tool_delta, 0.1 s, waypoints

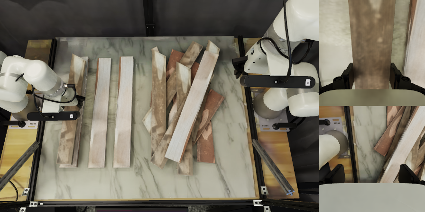R 293 657 346, -1 100 0, -100 -1 3, 88. L -372 896 335, 1 100 0, 100 -1 1, 61. Camera 954, -1 94 34, 100 1 0

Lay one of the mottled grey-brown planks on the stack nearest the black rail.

R501520530501500500499 L500496514501500500490
